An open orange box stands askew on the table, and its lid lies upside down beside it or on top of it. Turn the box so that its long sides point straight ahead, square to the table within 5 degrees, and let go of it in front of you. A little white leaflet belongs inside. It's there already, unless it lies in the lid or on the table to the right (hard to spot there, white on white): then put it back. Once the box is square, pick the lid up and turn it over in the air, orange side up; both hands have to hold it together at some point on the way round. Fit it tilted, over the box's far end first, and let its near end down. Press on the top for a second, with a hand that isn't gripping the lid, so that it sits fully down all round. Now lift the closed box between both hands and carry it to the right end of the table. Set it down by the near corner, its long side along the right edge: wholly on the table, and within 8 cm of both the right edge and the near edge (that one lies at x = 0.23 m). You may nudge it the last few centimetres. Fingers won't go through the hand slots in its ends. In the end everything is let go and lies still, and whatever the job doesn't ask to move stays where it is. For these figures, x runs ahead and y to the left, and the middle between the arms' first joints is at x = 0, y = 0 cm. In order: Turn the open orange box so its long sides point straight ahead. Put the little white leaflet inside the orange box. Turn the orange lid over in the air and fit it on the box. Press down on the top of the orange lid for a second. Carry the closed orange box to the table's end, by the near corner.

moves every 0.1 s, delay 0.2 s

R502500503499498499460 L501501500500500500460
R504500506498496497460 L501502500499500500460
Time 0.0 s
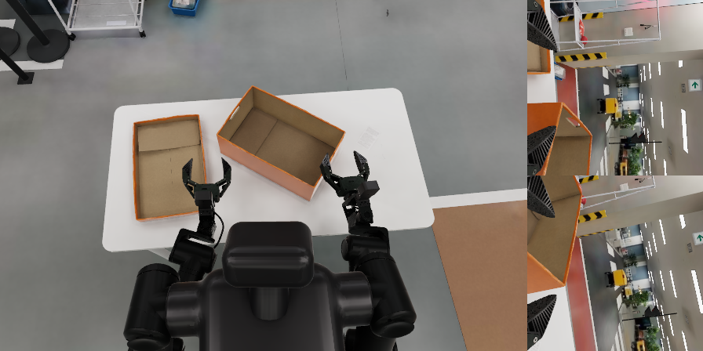C569 R558762377482503598597518517093e566752228 L449763372494499600600507506093e429753225

R509498514496491494460e548496518 L503505501498499499460e486499506
R512498519495487492460e564493527 L505505501497498499460e483499509
R516498523494485489460 L509507502495499499460
R516500524493485489460 L510509501495499498460
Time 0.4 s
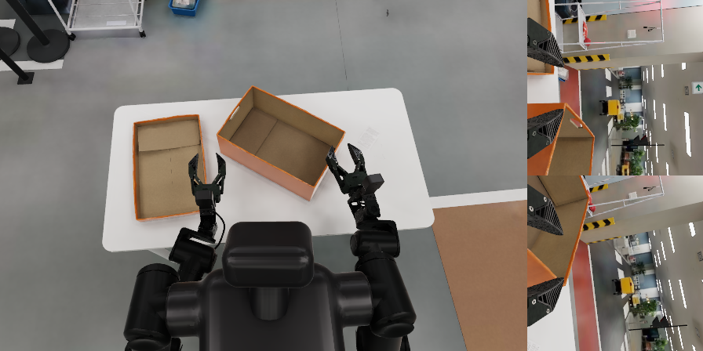C569 R560763381472510595595514527049e576751233 L449765372492502600599506508049e427753226

R517497525494485489465 L509511501494498497464
R517497525494485490479 L510514502493497497478e497503511
R518497526494485490492 L511512503493497497492e495503515
R517498525493486490500 L513512503493498498500
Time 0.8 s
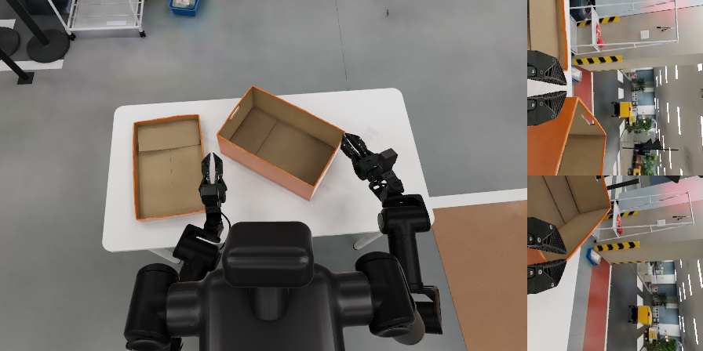C569 R565764390453525585588505547000e595745249 L453771372489512599599503511000e428754228

R517499525493486489500 L512512502493497498500
R517498525493485490500 L512513502493497497500e503504514
R515503525493485490500 L512513502493497497500e499503517
R511507525493486489500 L512514503493498498500
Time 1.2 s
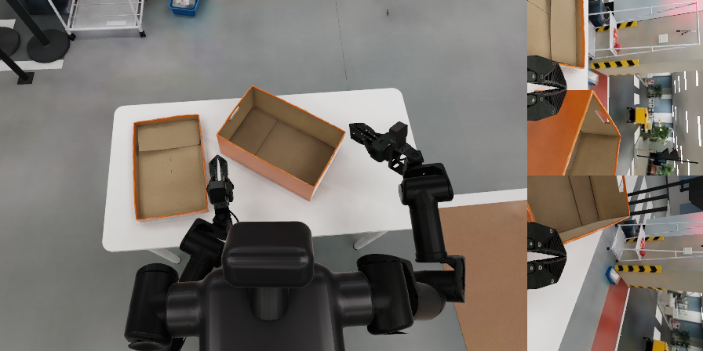C569 R571765399440541569575500566000e606735268 L457777373485524596599502515000e430756233

R499516523493486490500 L512514502492497498500
R491522522494487491500 L510514502492497498500
R490516514496492495500 L507507502496498498500e493501515
R487516511497494497500 L504505501498499499500e485500515
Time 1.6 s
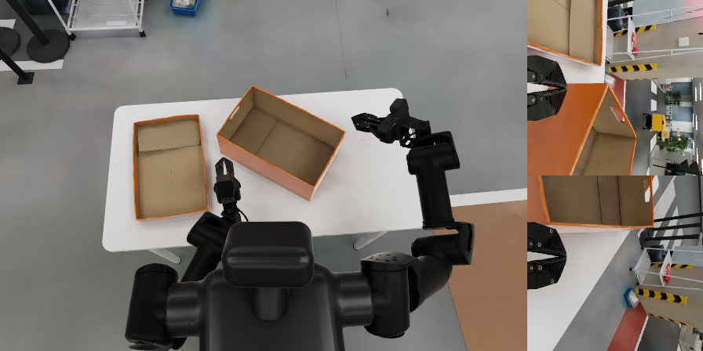C569 R571772408434557550559498581000e605727289 L462783373482536592598501520000e431757238

R486520510497493496500 L504504502498500500500
R483521508496493496500 L505505501
R486515508497495497500 L503504501498499499500e494500510
R490512506498496498500 L502503501e490499511
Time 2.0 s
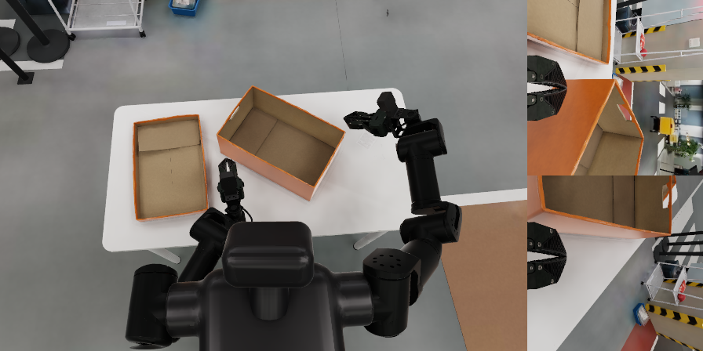C569 R567779411434562542552499585000e599724299 L463785374481538591598500520000e429757242

R492510505499497498500 L501500502
R493508504499497499500 L502501500499500500500
R494507503499497499500 L501502500
R495506503 Le491498509
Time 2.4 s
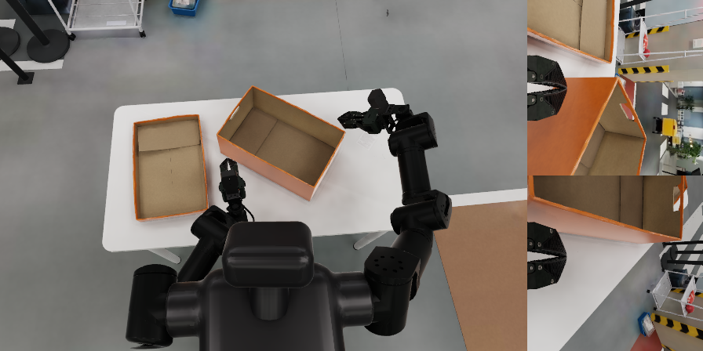C569 R564783413433565537548499588000e594723305 L463786373481540590598500521000e427757245

R495505502499499499500 Le489498510
R495506502498498499500 L500500501
R495506503499498499500 L501501500
R496503503 L500501500499499500500
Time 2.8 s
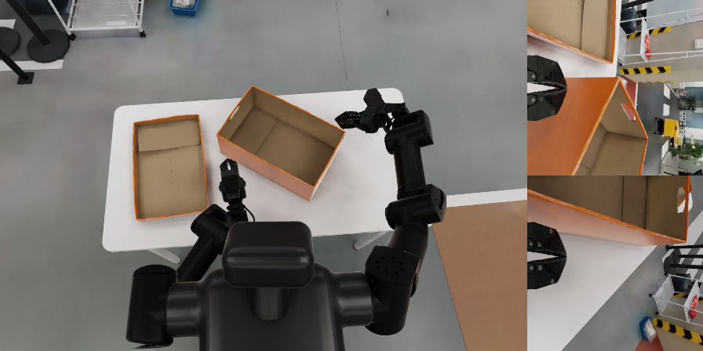C569 R562786414433566534546500589000e590721308 L464786374481540590598500521000e426757247

R498501501 Le495499506
Le494499505
hold
hold
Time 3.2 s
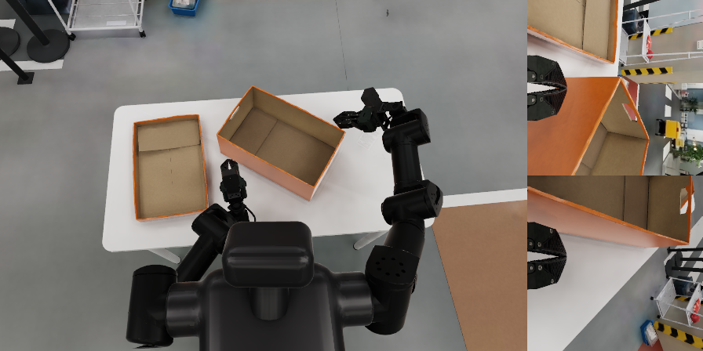C569 R561787414433567533545500589000e588720310 L464786374480541589598500522000e425756248

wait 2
R499500498 L501500503
R498500497 L503500505
R498500493 L507500510
R497500490 L509500513
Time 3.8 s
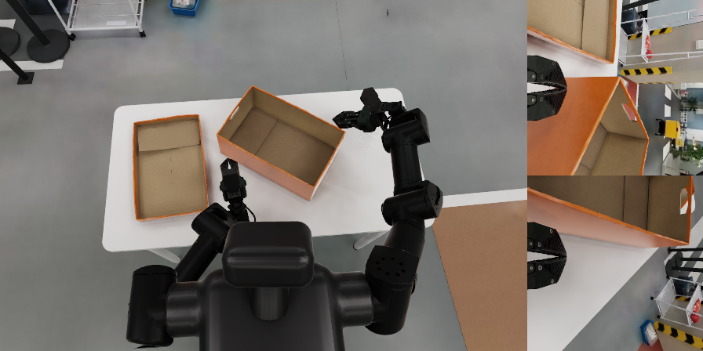C569 R560786413434567534545500589000e590722308 L465786375480541589598500522000e425756250

R497501487 L508499516500502500500e498499519
R497501485500502500500 L507500517500503500500e494497521
R499500482500506500500 L500499519501505501500
R500500478500508500500 L498500519500508500500
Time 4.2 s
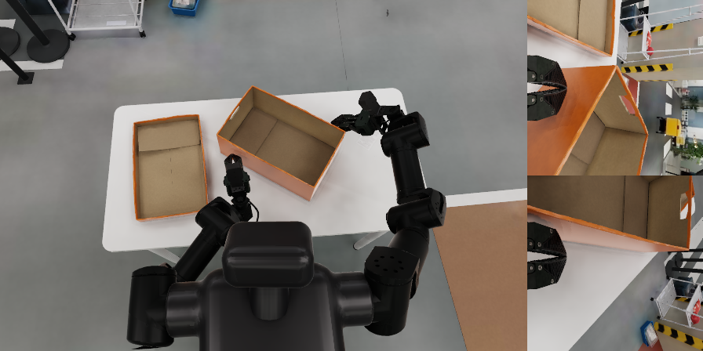C569 R559786409435567536548500588000e595726300 L467786381483541590598500519000e424756256

R501501476499509500500 L493499519500509500500
R499501475500509500500 L491498519501508500500
R499500476500509500500 L491498519501508500500
R499500475499509501500 L492499519500509500500
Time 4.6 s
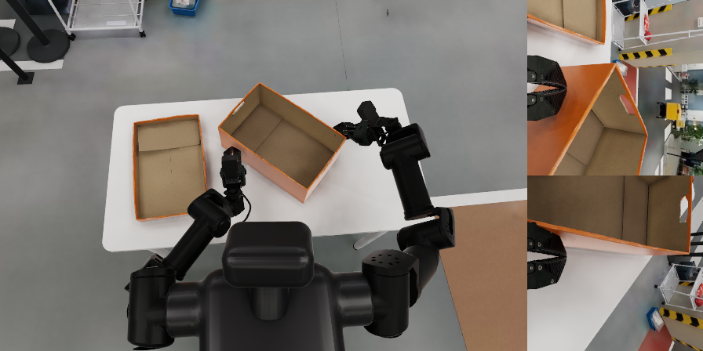C569 R559786401441567545560499580000e601731288 L466787389495541591600500506000e419753261

R498500476500509501500 L492498519500509501500
R497500476500509500500 L493498519500508501500
R494501475500509500500 L496498519500509500500
R491500476500509501500 L497499520500509500500
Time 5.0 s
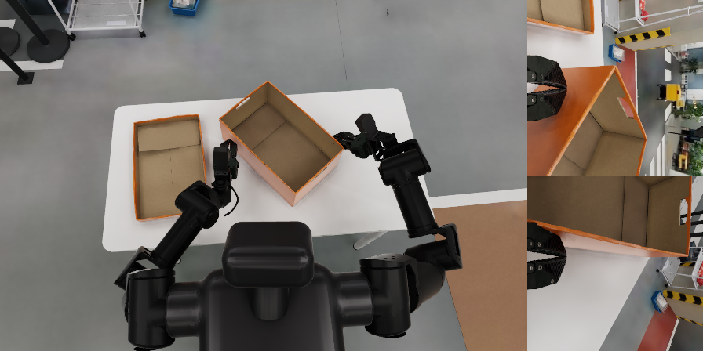C569 R559787393447567552570499572000e604735277 L465787395505541591600500494000e414751265

R489500476499509502500 L496499520500508500500
R490499477500509501500 L498499519500509500500
R490499477500509501500 L499499518501509500500
R488500476500509502500 L499500518501509501500
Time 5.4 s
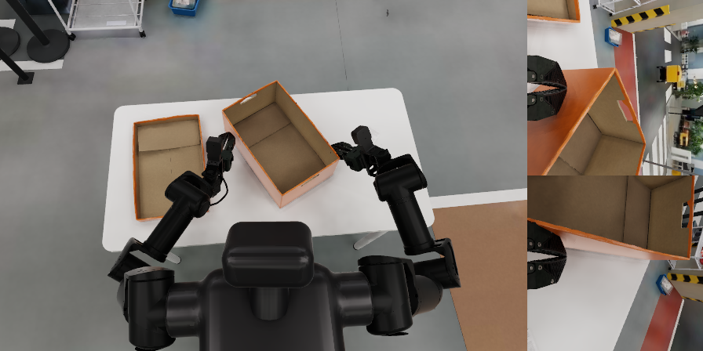C569 R556786384457567560580499559000e601741266 L464786404519541589598500479000e410747272

R487500478500509502500 L501500518500509501500
R485500478500509502500 L502499518500509500500
R484500478500509501500 L503499517500509500500
R483500478499509501500 L503500517500509501500
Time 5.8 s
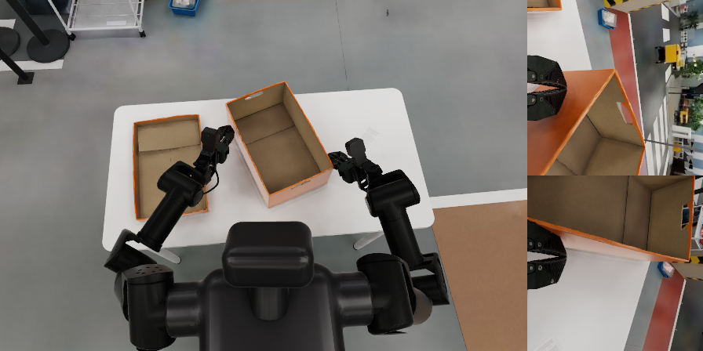C569 R553787376464567565587499549000e595746258 L465786410530541586595500467000e409744278

R488499487499505502500 L502499511500505500500
R489499490500505502500 L504499509500504500500
R492500489500507500500 L507501509500506500500
R488500486500505501500 L505499510500506500500
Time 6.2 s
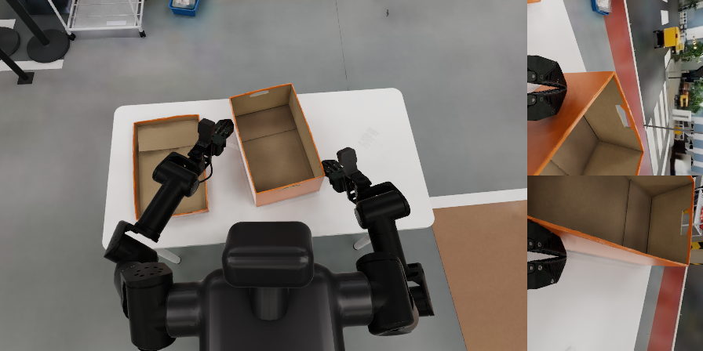C569 R549786371472567569592499539000e587751252 L466787415537541583591500459000e409741283

R491500491 L503500506500503500500
R494501493500502501500 L503500505500502500500
R495500494500503500500 L505500504500503499500
R493501492499503501500 L505499505500504499500
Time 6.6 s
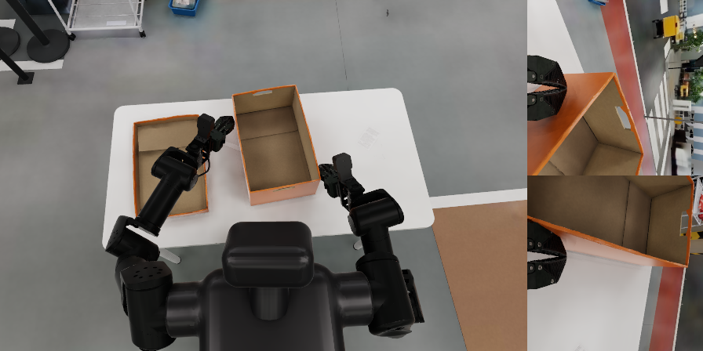C569 R547786367475567570594499534000e581753248 L466787418542541581589500454000e410739287

R492501492499503501500 L504500505500504500500
R494500494e501499495 L504500504
R494500494500502501500e504498496 L504500503500502500500
R497500495 L505500503
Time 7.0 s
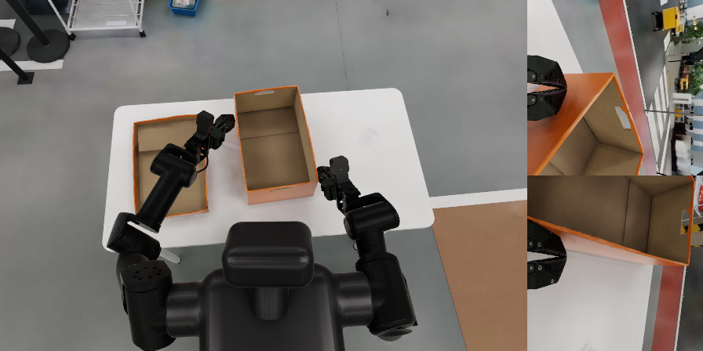C569 R544786365478567571596500529000e578754246 L467786420545541579587500451000e411738289

R498501496 L503500502
R498500498 L503499500
R498501499 L503499500
R498500499 L503499500
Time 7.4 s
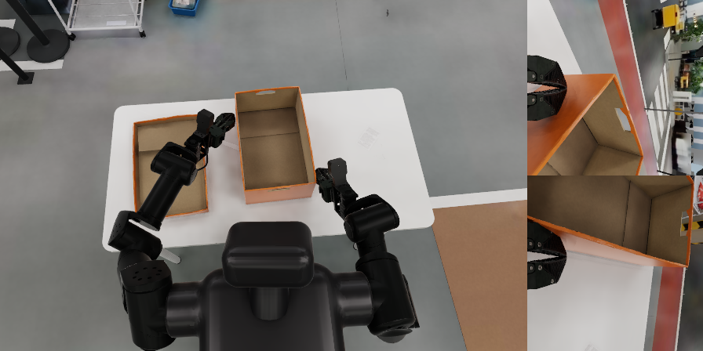C569 R544786364479567571596500528000e579753245 L467786421546541579586500450000e412738290

R498500499 L503499500
R498501499 L503500499
R498501499 L503500499
R498500499 L503500499
L503500499
L503500499
L502500499
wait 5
R505499499 L497499499
R511498498 L493498498
R523500508499506499500 L485499493499498500500
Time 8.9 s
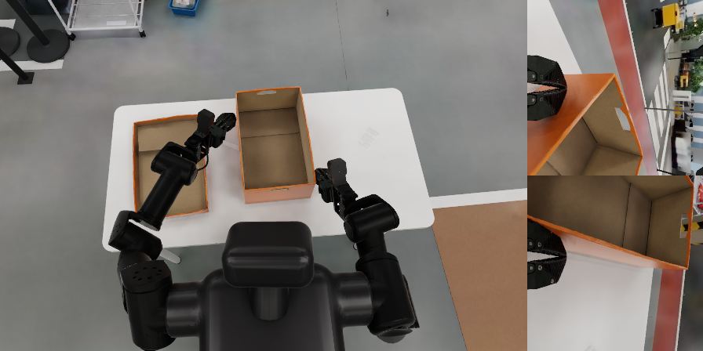C569 R543786363478567571596501528000e578753245 L468786420547541578586500449000e411738289

R532503517498511499500 L479499489498495501500
R522502515499508500500e500501511 L485499492499496501500
R521503517499509500540e500501514 L489500490498494500540
R528506522498512499540 L486503485497491501540
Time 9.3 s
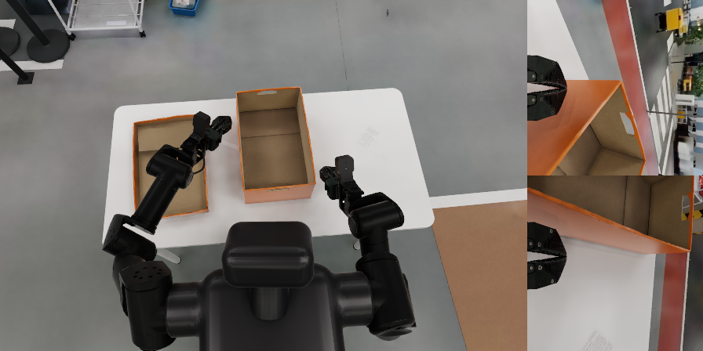C569 R551787367484568572598502520000e577754248 L463786417544543579588500452000e407739286

R527505523498512500540 L486502483497491501533
R526505524498512500540 L487502483497491501514
R530506525498514500540 L485502482496490501500
R526505523498513500531e497499523 L486502483496491500500
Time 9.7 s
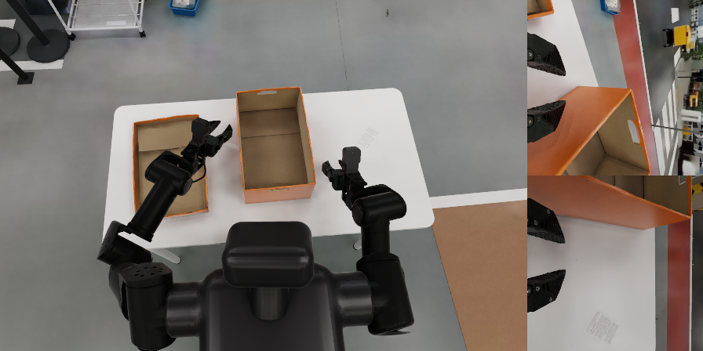C569 R561789375496570571600502504048e574755256 L459788410533547582593498464039e405740280

R526505522498512500517e502497524 L486501484497491500500
R532506525498513500506 L484503482497490501500
R528505523498512500500 L486503483497491501500
R525505523498512500500 L486503483496491501500
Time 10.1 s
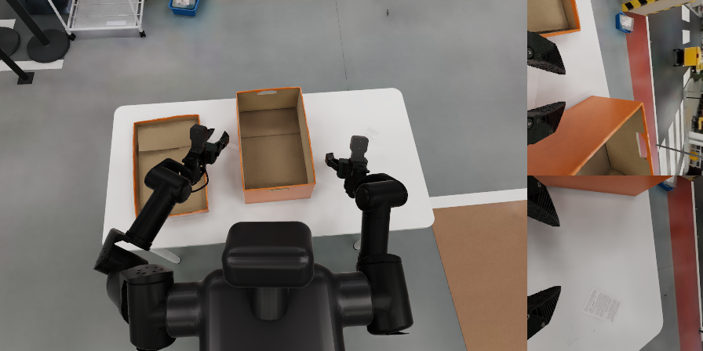C569 R572792384508573568599502486079e571755266 L454789403521552583597497477039e403742274

R528506524497513500500e501493528 L485503482496490501500
R526505522498512501500e506492525 L487502483497491501500
R529506522498512500500 L488502483497491501500
R529506523497513500500 L486503482496489501500
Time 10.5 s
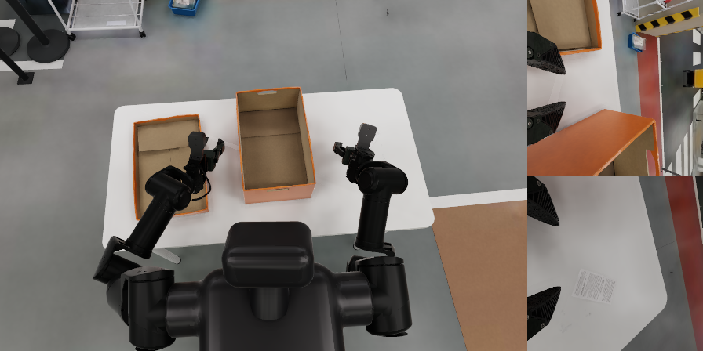C569 R581794393518575564595503470079e568753276 L449791395510557582599498490039e403744269

R525505522497512500500 L488503483497490500500
R523504520498511500500e508488523 L489502485497492500500
R521505517498510500500e512488520 L488502487497493500500
R522505513498508499500 L490501490498494501500
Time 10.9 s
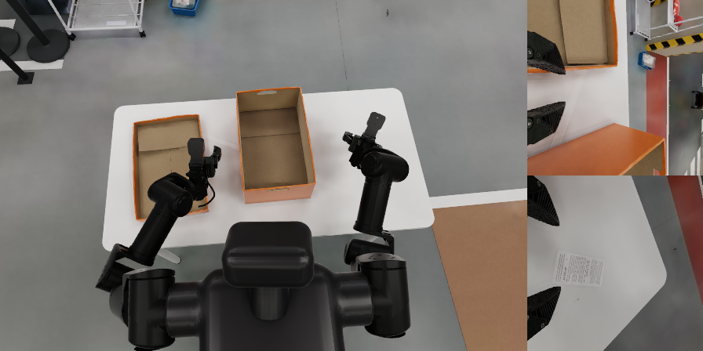C569 R590796402528577558589502454079e568749286 L444793388498561579600499503039e405747264

R516502512499507500500 L492501491498495501500e507506493
R514502509499506499500 L494501493499496500500e507505494
R509501505499503499500e509493507 L494500497500497500500
R508502504499503500500e512494505 L494500497499497501500
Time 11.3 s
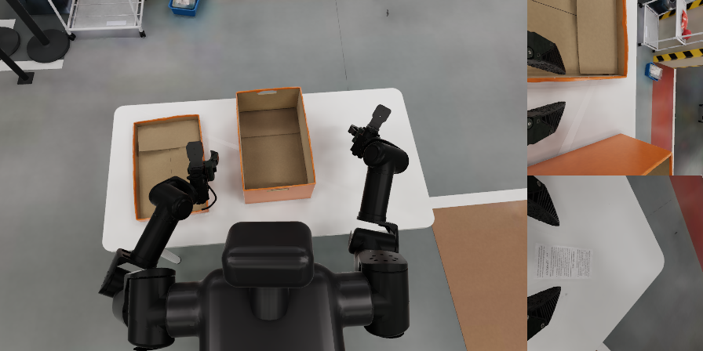C569 R597797406533578553584501446079e571745292 L442793384493563577600499510039e407748262

R512502504499503499500 L495499497
R510501504499503499500 L496500497500498500500
R509500504499503499500 L494500497499497500500
R510500504499503499500 L494500497
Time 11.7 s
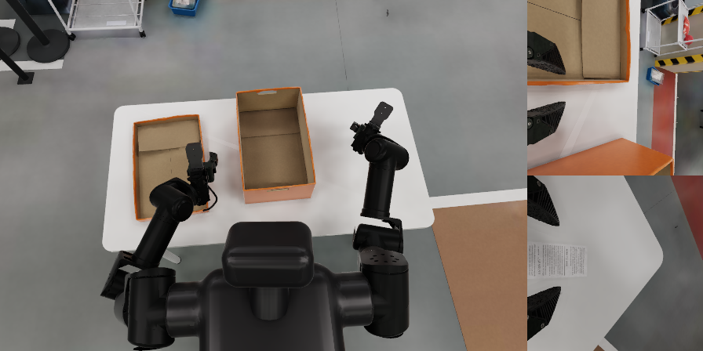C569 R599798408534578552582501443079e573743295 L441793383491564577599500512039e408749261

R509501504499503499500e508493507 L495499498500498500500
R507501503e508495504 L496500499
R507500500 L497499500
R504500499 L497499501
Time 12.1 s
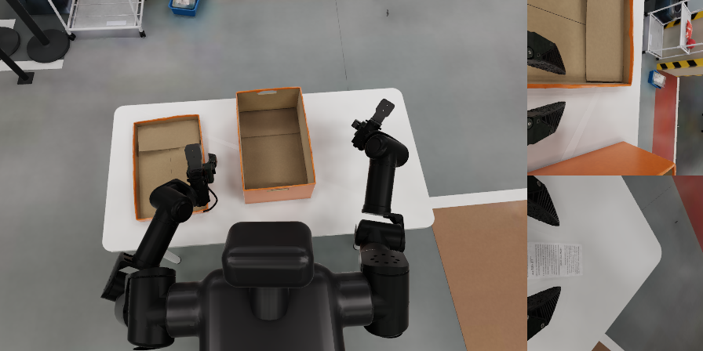C569 R601799410536579550581501441079e574741297 L440794382489564576599500514039e408749260

R504500499 L497499501
R504499499 L497500501
R504499499 L497500501
R504500499 L497500501
R504500499 L497500501
R504500499 L497500501
R504500499 L497499501
R504500499 L498499501
R503500499
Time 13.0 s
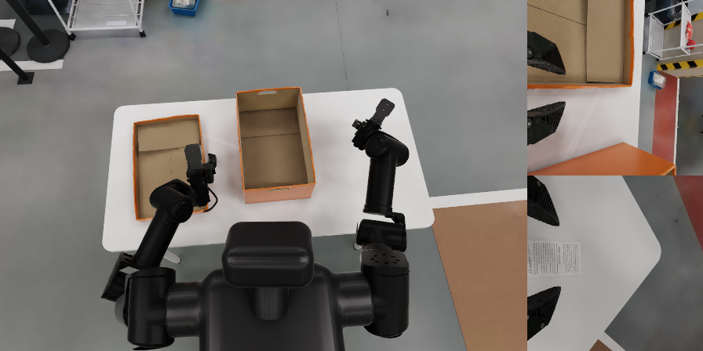C569 R601798410536579550581500441079e575741297 L439794382489564576599500515039e408749260

hold
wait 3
R500504500
R500508500
R498516500
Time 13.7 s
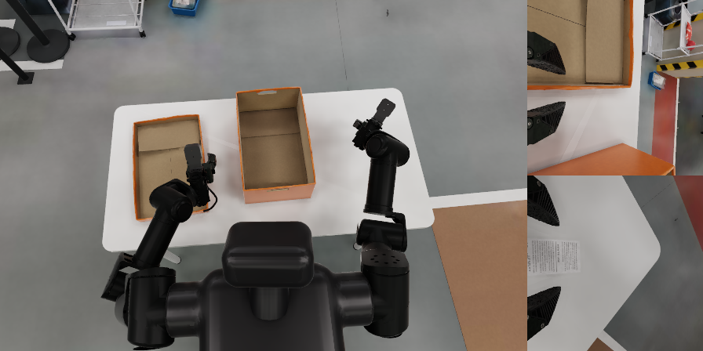C569 R602799410537579549580500440079e575741297 L439794382489564576599500515039e408749260

R498523500
R498525499
R498523499e506499499
R498515500e507498499
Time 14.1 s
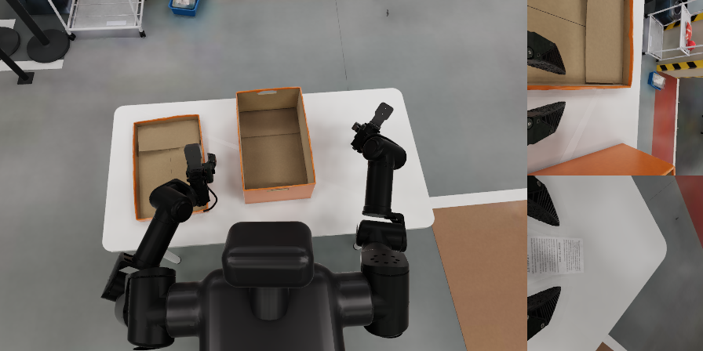C569 R602807410537579550580500440079e575741297 L439794382489564576599500515039e408749260

R500510499
R498504501500499500467
R498501501500499501467
R499500500500499500473
